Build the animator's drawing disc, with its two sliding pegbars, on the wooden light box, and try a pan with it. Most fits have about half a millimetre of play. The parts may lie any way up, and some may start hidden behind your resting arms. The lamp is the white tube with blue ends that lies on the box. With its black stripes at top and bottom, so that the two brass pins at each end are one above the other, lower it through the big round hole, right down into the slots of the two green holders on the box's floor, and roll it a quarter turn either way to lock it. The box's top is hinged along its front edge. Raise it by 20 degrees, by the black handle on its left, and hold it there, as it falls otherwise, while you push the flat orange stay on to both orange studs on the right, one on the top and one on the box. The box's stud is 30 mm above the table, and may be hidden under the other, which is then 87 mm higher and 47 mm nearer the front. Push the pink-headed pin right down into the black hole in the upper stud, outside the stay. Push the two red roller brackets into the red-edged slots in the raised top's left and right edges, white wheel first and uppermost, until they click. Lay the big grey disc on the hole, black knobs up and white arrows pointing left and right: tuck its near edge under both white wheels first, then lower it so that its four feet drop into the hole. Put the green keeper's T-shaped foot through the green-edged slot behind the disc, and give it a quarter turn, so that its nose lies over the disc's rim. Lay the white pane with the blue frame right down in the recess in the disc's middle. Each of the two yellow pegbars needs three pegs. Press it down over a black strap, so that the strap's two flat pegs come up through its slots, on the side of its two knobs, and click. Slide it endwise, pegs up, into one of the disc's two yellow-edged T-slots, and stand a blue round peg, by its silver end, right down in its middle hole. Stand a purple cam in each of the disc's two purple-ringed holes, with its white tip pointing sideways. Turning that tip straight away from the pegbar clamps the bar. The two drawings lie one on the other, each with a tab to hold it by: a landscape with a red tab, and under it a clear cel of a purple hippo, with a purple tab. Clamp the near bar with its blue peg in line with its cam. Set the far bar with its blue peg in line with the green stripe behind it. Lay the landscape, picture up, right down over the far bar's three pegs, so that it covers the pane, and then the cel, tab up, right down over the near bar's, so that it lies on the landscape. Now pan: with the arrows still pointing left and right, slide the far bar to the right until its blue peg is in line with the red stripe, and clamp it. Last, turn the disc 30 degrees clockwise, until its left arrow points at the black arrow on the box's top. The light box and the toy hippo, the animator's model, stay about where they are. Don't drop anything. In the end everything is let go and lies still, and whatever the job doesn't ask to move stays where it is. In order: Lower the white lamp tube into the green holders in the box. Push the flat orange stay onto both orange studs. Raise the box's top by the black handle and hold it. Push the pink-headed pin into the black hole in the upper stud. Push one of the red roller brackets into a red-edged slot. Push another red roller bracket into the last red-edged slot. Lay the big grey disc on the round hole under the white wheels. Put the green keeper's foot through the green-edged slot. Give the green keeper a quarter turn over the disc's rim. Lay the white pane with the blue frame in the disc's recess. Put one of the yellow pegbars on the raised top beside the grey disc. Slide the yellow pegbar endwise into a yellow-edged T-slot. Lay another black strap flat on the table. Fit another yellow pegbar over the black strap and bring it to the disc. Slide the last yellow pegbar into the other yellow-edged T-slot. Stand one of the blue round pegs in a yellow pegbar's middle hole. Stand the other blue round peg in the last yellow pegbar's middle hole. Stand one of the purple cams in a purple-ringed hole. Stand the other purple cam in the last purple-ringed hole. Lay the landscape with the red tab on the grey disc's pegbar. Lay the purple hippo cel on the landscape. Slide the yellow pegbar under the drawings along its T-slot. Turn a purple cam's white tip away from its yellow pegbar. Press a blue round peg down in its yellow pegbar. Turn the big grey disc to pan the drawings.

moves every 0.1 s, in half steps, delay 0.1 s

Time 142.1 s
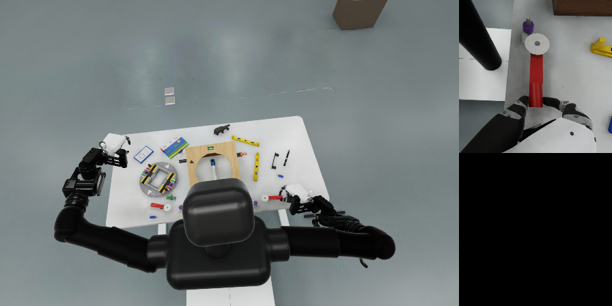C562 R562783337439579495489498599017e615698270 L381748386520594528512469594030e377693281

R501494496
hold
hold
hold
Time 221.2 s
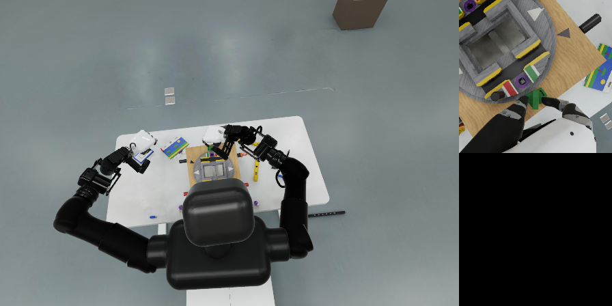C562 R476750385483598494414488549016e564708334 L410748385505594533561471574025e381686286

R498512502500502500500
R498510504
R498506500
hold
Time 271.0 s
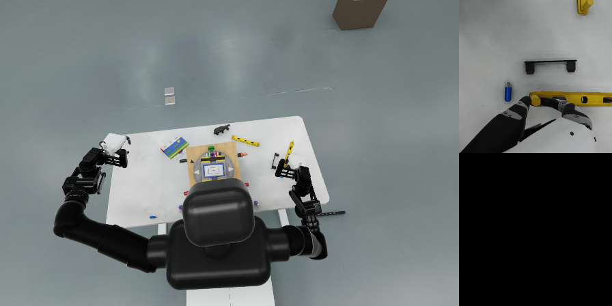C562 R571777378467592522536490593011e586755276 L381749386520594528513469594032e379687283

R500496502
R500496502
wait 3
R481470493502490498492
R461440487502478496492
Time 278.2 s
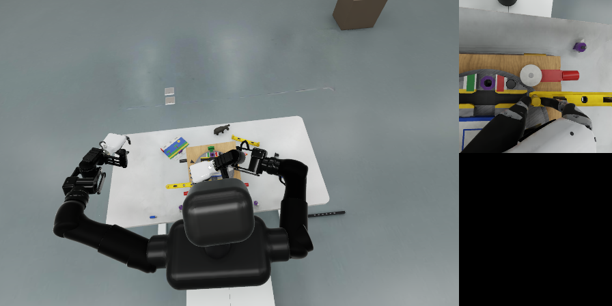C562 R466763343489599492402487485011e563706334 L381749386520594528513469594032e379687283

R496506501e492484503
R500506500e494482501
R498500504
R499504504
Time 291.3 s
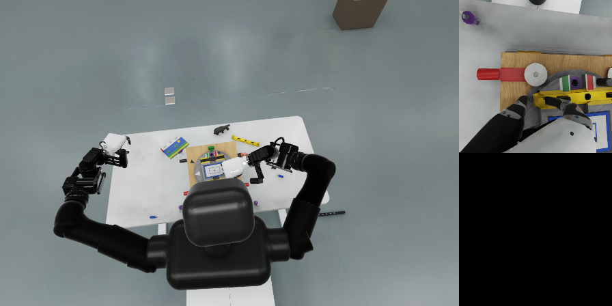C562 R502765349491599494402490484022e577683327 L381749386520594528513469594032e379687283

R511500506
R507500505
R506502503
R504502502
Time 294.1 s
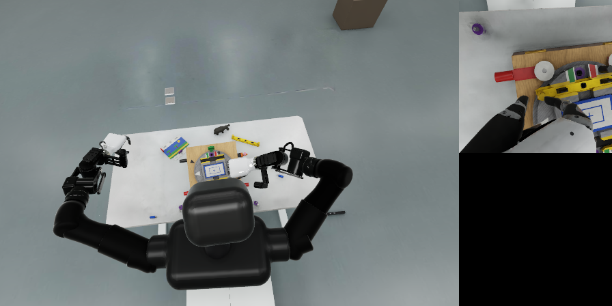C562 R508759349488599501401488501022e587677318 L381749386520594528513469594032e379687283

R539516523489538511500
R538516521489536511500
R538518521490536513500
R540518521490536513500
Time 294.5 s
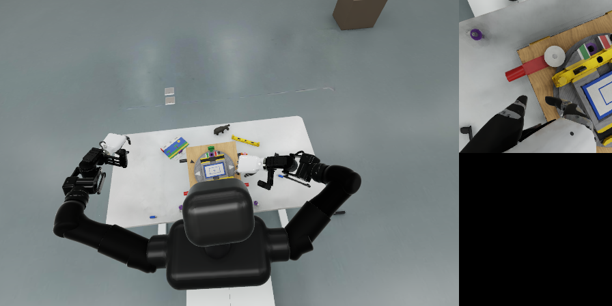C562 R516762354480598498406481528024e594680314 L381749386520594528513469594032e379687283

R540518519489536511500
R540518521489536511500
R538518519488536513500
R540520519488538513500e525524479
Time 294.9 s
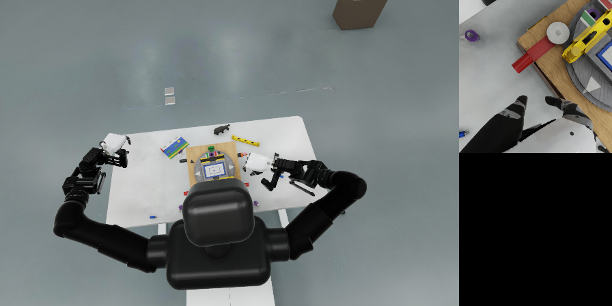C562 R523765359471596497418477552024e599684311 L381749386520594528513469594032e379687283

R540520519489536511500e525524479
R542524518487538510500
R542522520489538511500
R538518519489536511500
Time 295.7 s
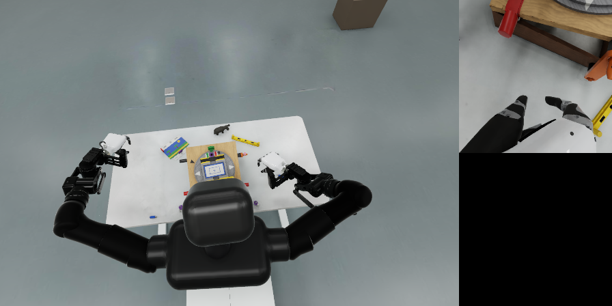C562 R538771369455589503460477589024e604690306 L381749386520594528513469594032e379687283

R547530514487538510500
R542524518489536511500
R538520519489534511500
R536520521489536511500
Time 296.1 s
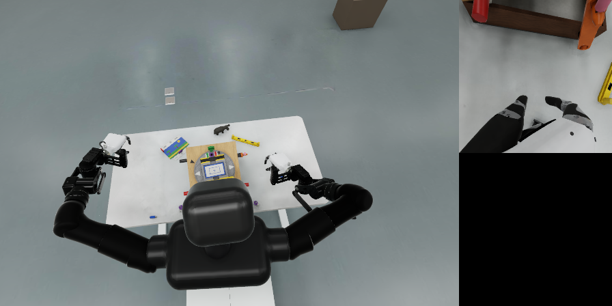C562 R547775374449586509487483598024e606694304 L381749386520594528513469594032e379687283

R534520520489536511500
R534520518491534511500e507526495
R532518518491532511500e507526493
R538532505487530508500
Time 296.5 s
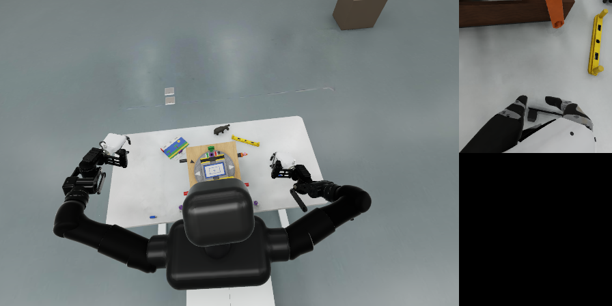C562 R554777380445582517513488598024e607697304 L381749386520594528513469594032e379687283

R525520507491522505500
R507516505496510503500
R500518502
R498520500
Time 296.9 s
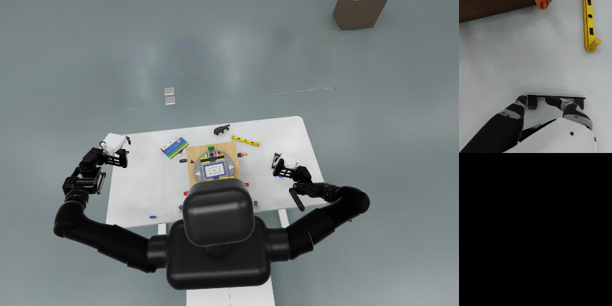C562 R559781381445581520526494596024e607700304 L381749386520594528513469594032e379687283

R498516502e502522496
R498514500e505522493
R505526491
R503522494
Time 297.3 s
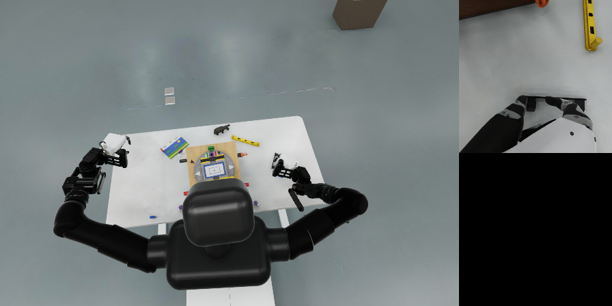C562 R559784382445581520526494596024e607703304 L381749386520594528513469594032e379687283

R498512502
R498506502
hold
hold
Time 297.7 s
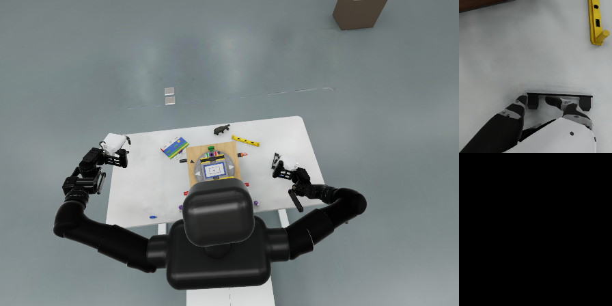C562 R559786381445581520526495596024e607704304 L381749386520594528513469594032e379687283

hold
R498504500
R498510500
R498510498
R498512498
R498512498
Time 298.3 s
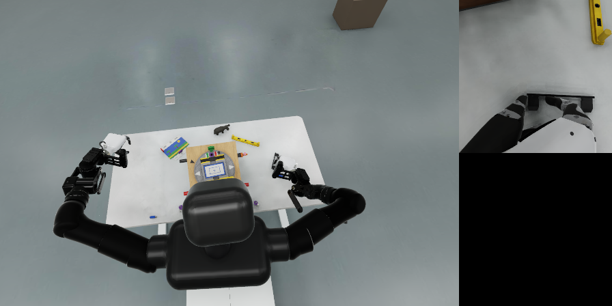C562 R559787381445581520527495596024e606706305 L381749386520594528513469594032e379687283

R498512498e503520490
R500508498e506520489
R507520489
R500500500500500500500
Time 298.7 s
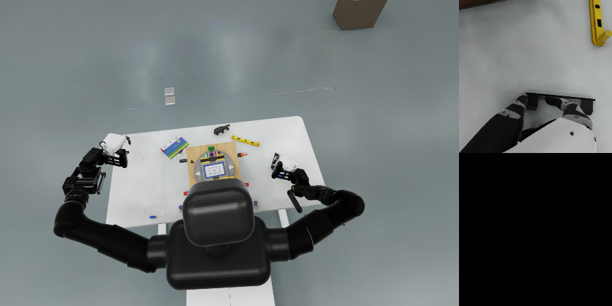C562 R558788382444580520526494596024e607708304 L381749386520594528513469594032e379687283

R500500500
hold
hold
hold
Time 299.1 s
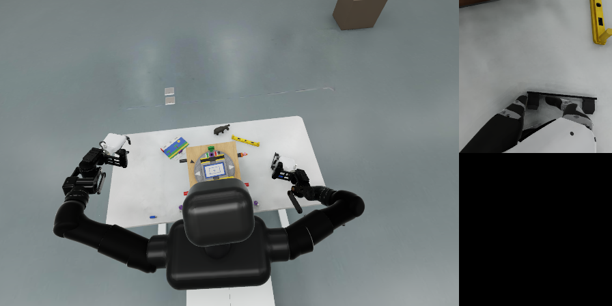C562 R558789382444580521526494596024e607708303 L381749386520594528513469594032e379687283

R500494500498500500509
R500486500498500500509
R502480500500500500506
R502480502
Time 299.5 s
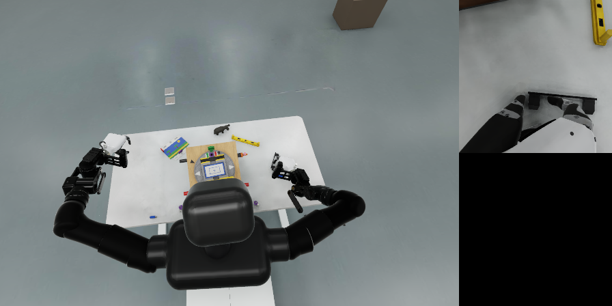C562 R558787381444581520526494596030e607707303 L381749386520594528513469594032e379687283

R502488502
R502494502
hold
hold
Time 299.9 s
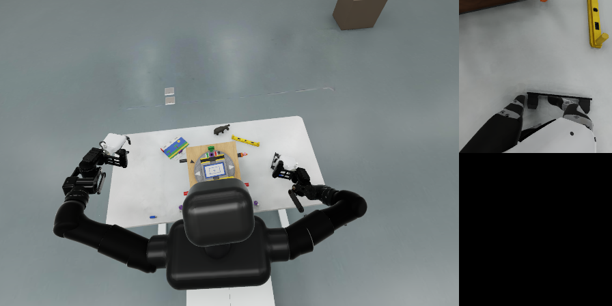C562 R558786382444581520526494596030e607706303 L381749386520594528513469594032e379687283

hold
R498502500500504500500
R498506500
R494512497498504500500
R496510498
R494510497
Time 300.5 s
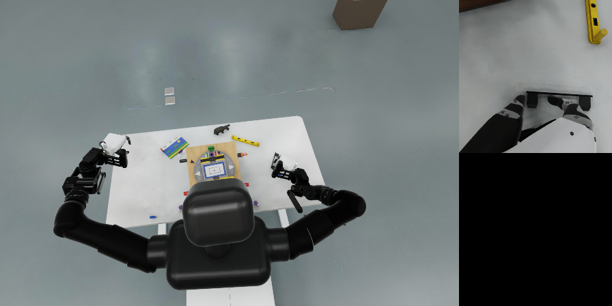C562 R559787382445581521529494596030e607707303 L381749386520594528513469594032e379687283

R494510497500502500500e501520494
R496514498500504500500e501524494
R500522488496504499500
R499514494
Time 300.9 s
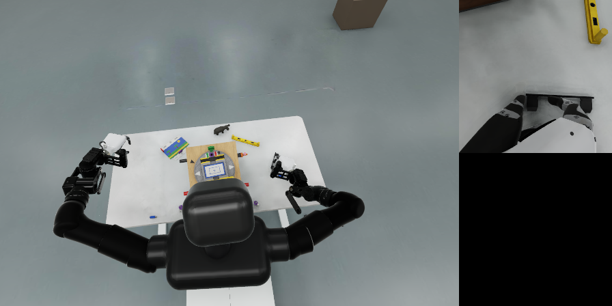C562 R558788382446581523531494595030e607710303 L381749386520594528513469594032e379687283

R498506500
R500506500
R500506498
R498506498e503512490
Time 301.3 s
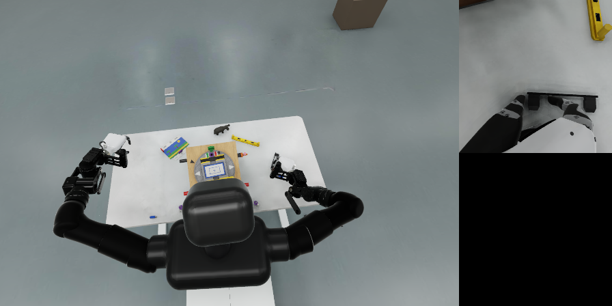C562 R558789382446581523531494595030e607711303 L381749386520594528513469594032e379687283

R500500500
R500500500500500500500
R499496504
R500498502
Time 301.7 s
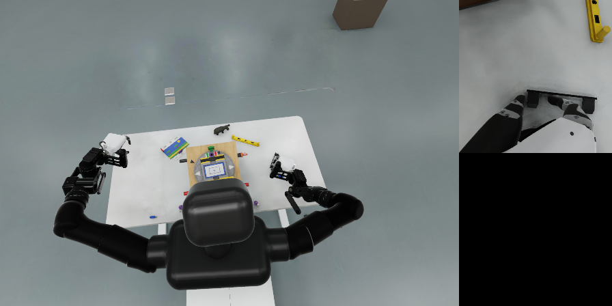C562 R558789382446581523531494595030e607712302 L381749386520594528513469594032e379687283

hold
R500494502500500500509
R500490500500500500509
R500486500500500500505
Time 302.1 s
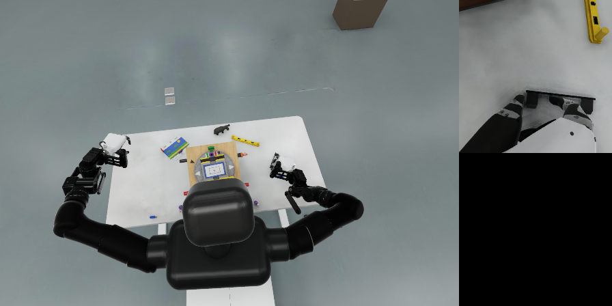C562 R557788382446581523531494595035e607711302 L381749386520594528513469594032e379687283

R500488500
R500486502
R500488502
R502492502e503504490
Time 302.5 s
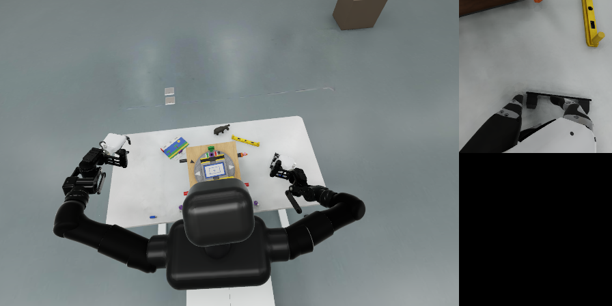C562 R557786382446581523531494595036e608710301 L381749386520594528513469594032e379687283

Re503506492
R503510490
R503506494
hold
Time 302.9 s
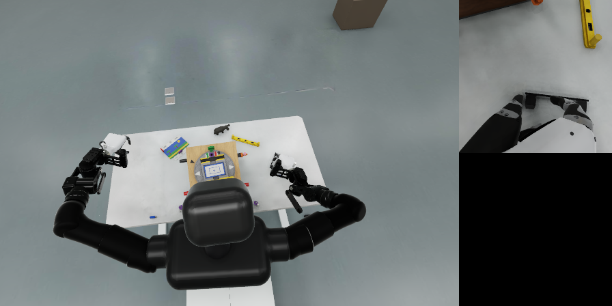C562 R557785383446581523531494595036e608711300 L381749386520594528513469594032e379687283

hold
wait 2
R502502498500500500481
R507504495498498502481
R509506495496500501492
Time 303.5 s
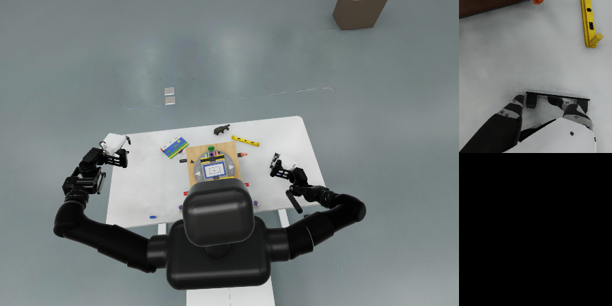C562 R557785382445580523531494595026e608710300 L381749386520594528513469594032e379687283

R511506495
R509506495496498499500
R509506495
R506502499
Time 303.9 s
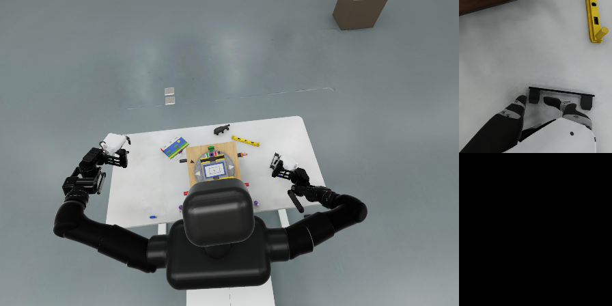C562 R559786381445581520530497595022e609710299 L381749386520594528513469594032e379687283

hold
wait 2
R496504501500504500500
R494506503500506502500
R486506500500504502500
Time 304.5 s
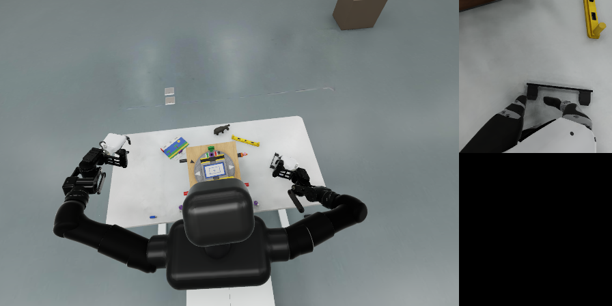C562 R560787381445581521532497595021e609710300 L381749386520594528513469594032e379687283

R488508500498506500500
R486506502500506500500
R483504504502504502500
R486504502
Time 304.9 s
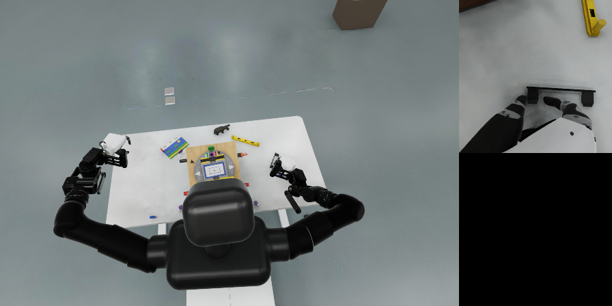C562 R559788382446581523536497593021e608712301 L381749386520594528513469594032e379687283

R492504501
R496504501
R496504499
R496504499
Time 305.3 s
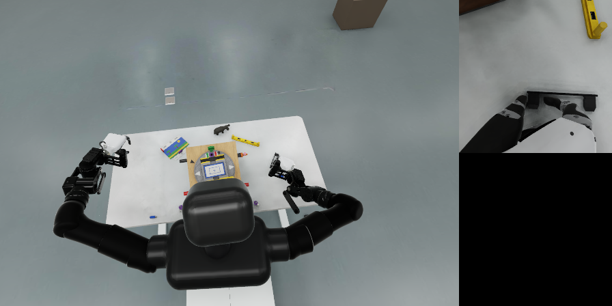C562 R557789382446581524537497593021e607713302 L381749386520594528513469594032e379687283

hold
hold
hold
R498502500500500500480
R498502500500500500480
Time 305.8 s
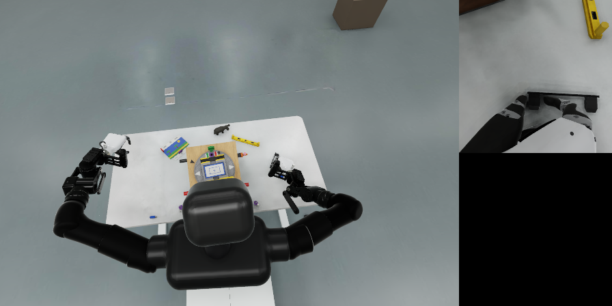C562 R557789382446581524537497593017e607713302 L381749386520594528513469594032e379687283

R500502500500500500490
R500502500500500500490
R500486500498500500490
R500470500
R500456502
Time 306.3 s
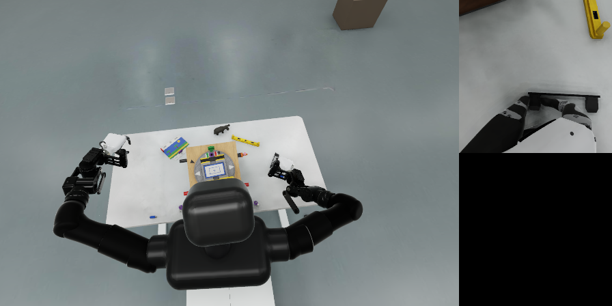C562 R557788382446581523537498593013e607712302 L381749386520594528513469594032e379687283

R501456504
R501472504
R501488504
R500496500
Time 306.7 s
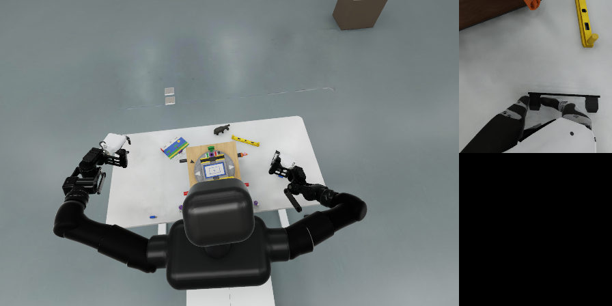C562 R557782382446581523537498593013e608709301 L381749386520594528513469594031e379687283

R500496500
R502496502
R502496502
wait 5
R501488506503496492490
R505476511504492486490
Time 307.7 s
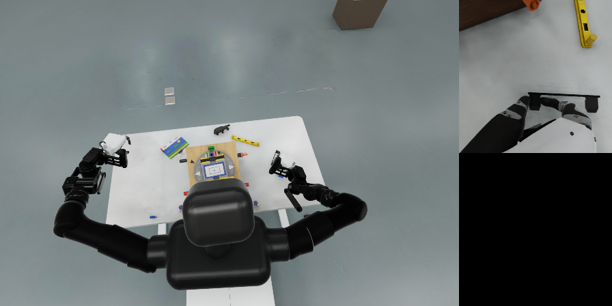C562 R557781382447581523536497593013e608708301 L381749386520594528513469594031e379687283

R508482519507486479490
R511494526508482471490
R510500530508482469490
R508498531508480471490
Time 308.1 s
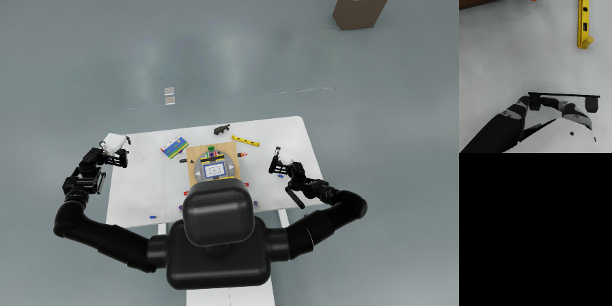C562 R559779386459589521524488596013e608706303 L381749386520594528513469594031e379687283

R508500529508480471490
R508498529508480471490
R506500529508480471490
R506500529508480471490
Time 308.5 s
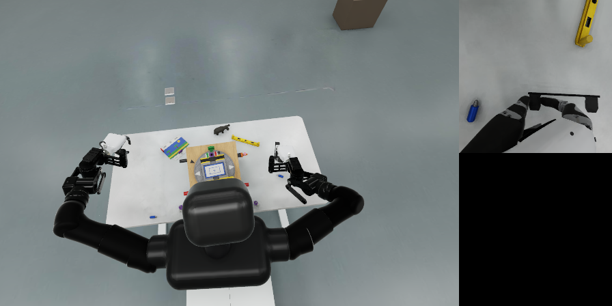C562 R561780391477595522506479598013e605706306 L381749386520594528513469594031e379687283

R505502527508480471490
R506500529508480469490
R506500529508480469490
R504498529508480471490
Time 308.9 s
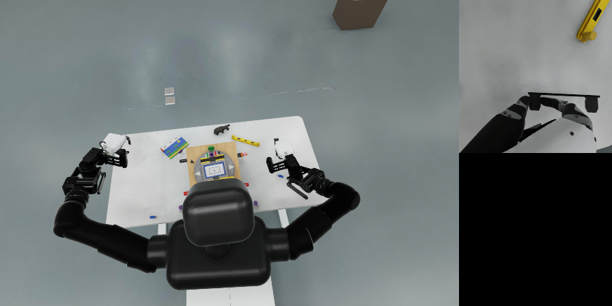C562 R563781396496597525487475596013e603706310 L381749386520594528513469594031e379687283

R504500529506482471490
R506500529508482471490
R504500529508480471490
R507502527506480471490
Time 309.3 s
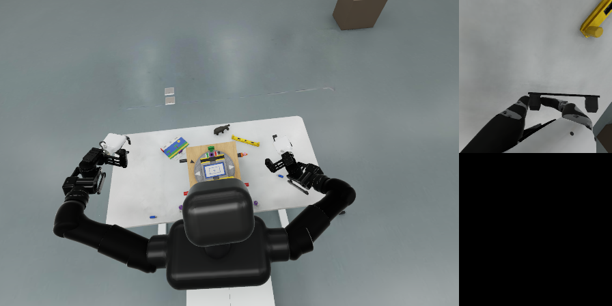C562 R565781402513594530468475592013e600705313 L381749386520594528513469594031e379687283

R506500529508480471490
R506500529508480469490e488512513
R504502529508480469490e486512512
R509512523506480471490
